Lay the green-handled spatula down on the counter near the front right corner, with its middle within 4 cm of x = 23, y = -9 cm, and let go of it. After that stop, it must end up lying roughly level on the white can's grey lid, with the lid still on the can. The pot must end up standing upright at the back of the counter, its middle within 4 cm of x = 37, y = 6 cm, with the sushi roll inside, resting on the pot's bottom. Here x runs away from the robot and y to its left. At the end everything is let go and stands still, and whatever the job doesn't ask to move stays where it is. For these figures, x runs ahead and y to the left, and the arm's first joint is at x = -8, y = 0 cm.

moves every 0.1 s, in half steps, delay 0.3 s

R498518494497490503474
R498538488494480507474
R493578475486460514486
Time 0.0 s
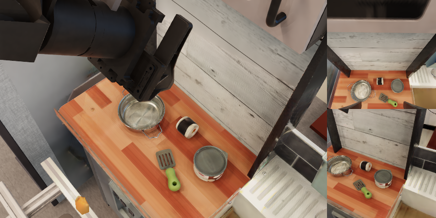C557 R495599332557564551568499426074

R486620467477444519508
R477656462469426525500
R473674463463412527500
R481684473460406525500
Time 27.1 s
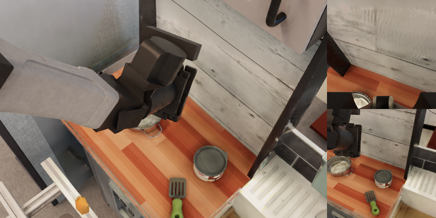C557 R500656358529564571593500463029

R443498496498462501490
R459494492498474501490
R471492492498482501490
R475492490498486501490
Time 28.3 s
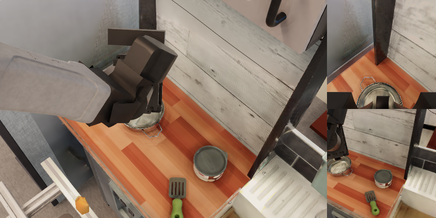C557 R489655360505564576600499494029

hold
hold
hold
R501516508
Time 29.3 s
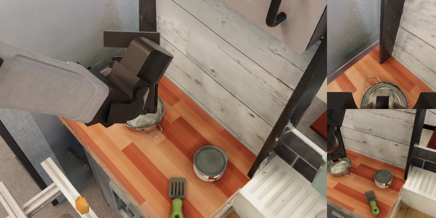C557 R486658360502566575600501497029

R514528510504506499490
R514526510504506499490
R514524510504506499490
R512528508502506499490
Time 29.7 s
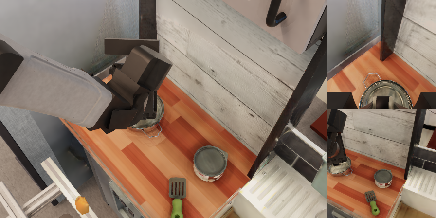C557 R486663360502566575600501497029

R511526507
R510522505
R510518505502506499490
R510516505502506499490
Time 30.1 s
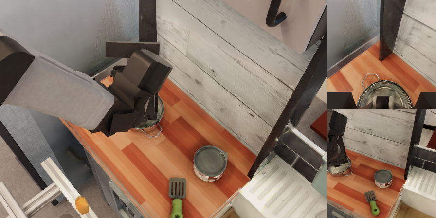C557 R486665361503565576600500497029

R510516505
R510516505
R508514504
R508506504
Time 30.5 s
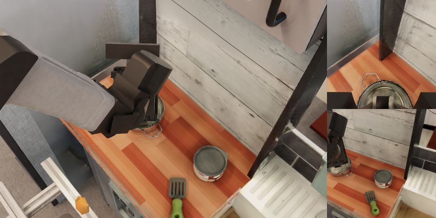C557 R487665361503565576600500496029

R507500502
R506498500
R504500499
hold
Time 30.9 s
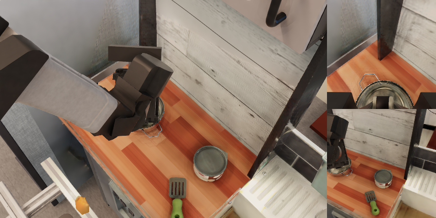C557 R487667362504564576600500495029

hold
hold
hold
R499500498498500501521
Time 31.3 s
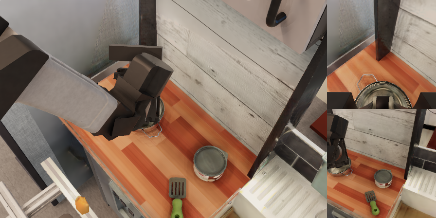C557 R488667362505565576600500494029

R499500498498500501521
R500500500498500501516
hold
R503484497502500499500
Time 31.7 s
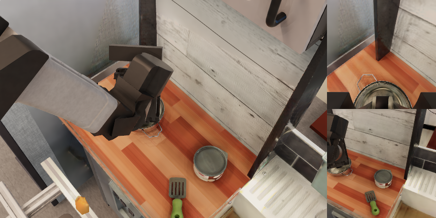C557 R488667362505565576600500494052

R506468493505500496500
R506452487505498496500
R504436482505498496500
R504432475505498496500
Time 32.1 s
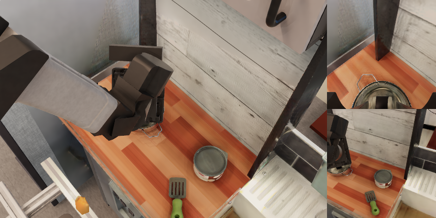C557 R488666361505565576600499494048

R498438471
R467456474491496493500
R440470476480498486500
R419490477469500475500
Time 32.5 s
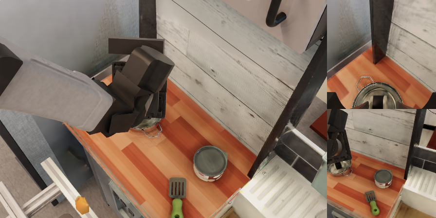C557 R490658360509562578600497491048

R413502479465502468500
R434512473468506467482
R460512468472512470482
R491504469482514479492
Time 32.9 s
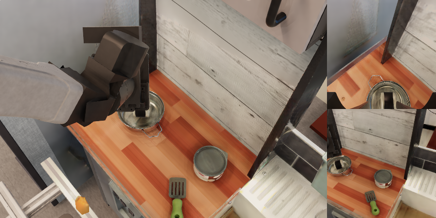C557 R478654360512568572599487497048

R510494475491512486509
R514488480497510493500
R507488485499506496500
R503488486
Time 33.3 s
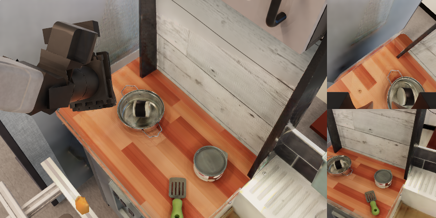C557 R471658358521574564597475498030

R502490489
R501492491
R500496494
R500502494
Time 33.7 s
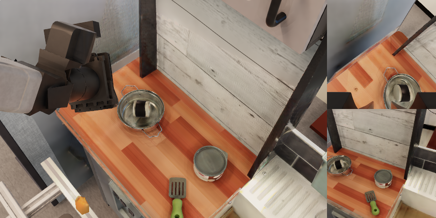C557 R472656357524574563596473496030

R500502496
hold
hold
hold
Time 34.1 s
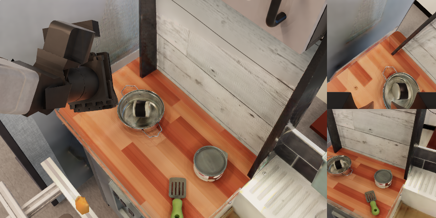C557 R472656356524575562596473495030

hold
R508516510
R516532515502498499500
R518538519
R518544525
R516534530505496496500
R515526535509496495500
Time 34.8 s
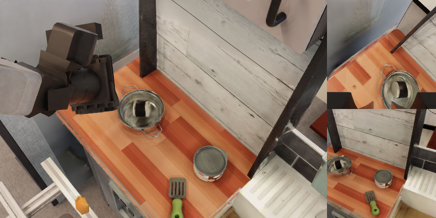C557 R474659355524576561596474494030

R518520536509496495500
R515514535509494495500
R514514533507494495500
R515512535509494495500
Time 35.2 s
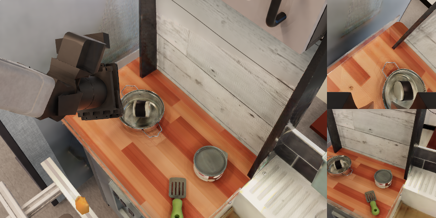C557 R475664356524576560596474494030

R516512537509494495500
R517510539509494495500
R516504537509494495500
R515498535509494495500
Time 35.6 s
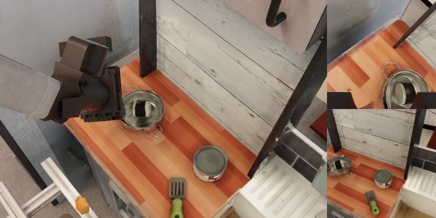C557 R475667357524577559596474494030

R514494533509494495500
R513494534509494495500
R513494534509494495500
R513494534509494495500
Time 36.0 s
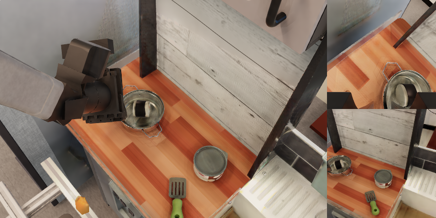C557 R476668357524577559596474493030

R511494528509494495500
R505496519506496498500
R499500509
R498502505
R496502500
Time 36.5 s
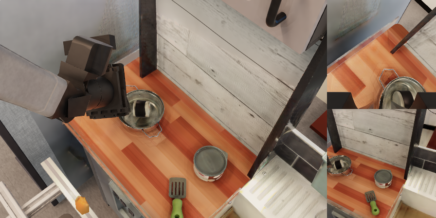C557 R478668361526574562596472494030

R497502499
hold
hold
hold
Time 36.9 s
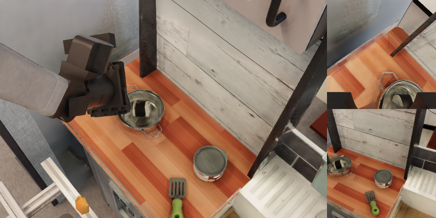C557 R478668361525574563596472495030

hold
R499502496
R499502496
R499502496
R499502496
hold
R499502496
R499502496
R499502496
R499502496
R499502496498500501470
R499502496498500501470
R499502496498500501483
R499502498500500500495
